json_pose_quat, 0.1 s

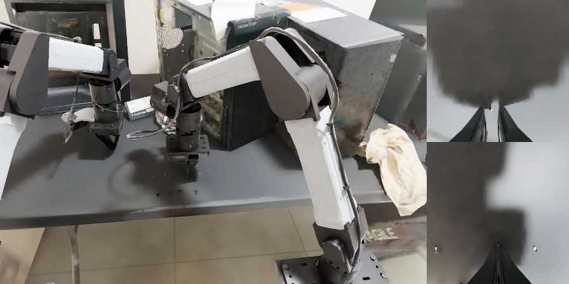R 304 -50 16, 0 0 -100, 0 -100 0, 2. L 418 149 20, 0 1 -100, 100 -10 0, 14. Camera -259 -1 553, 77 -15 -62, -14 -99 7
{"right": {"position": [0.304, -0.050, 0.016], "rotation": [0.002, -1.000, -0.002, -0.002], "gripper": 0.002}, "left": {"position": [0.418, 0.149, 0.020], "rotation": [0.003, -0.741, -0.672, -0.001], "gripper": 0.014}}

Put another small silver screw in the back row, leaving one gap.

{"right": {"position": [0.300, -0.054, 0.011], "rotation": [-0.002, -1.000, -0.002, 0.004], "gripper": 0.000}, "left": {"position": [0.418, 0.149, 0.011], "rotation": [0.006, -0.742, -0.671, 0.001], "gripper": 0.013}}
